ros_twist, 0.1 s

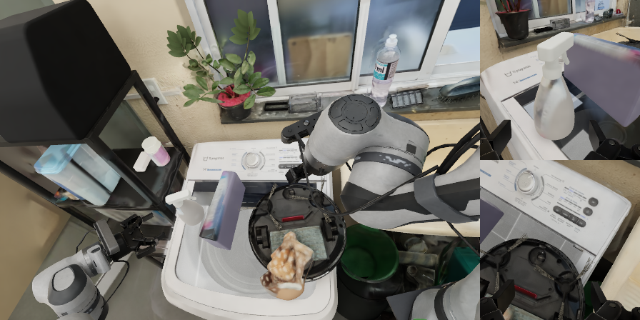R 378 -140 399, 38 8 -92, 21 -98 0, 88. L 418 372 280, 48 -81 -33, -87 -48 -9, 88. Camera -18 -19 998, 65 8 -76, -16 -96 -23

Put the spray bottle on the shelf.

right_twist: {linear: {x: -0.003, y: -0.017, z: 0.007}, angular: {x: 0.00, y: 0.00, z: 0.00}}
right_gripper: {position: 0.088}
left_twist: {linear: {x: 0.000, y: 0.000, z: 0.000}, angular: {x: 0.00, y: 0.00, z: 0.00}}
left_gripper: {position: 0.088}
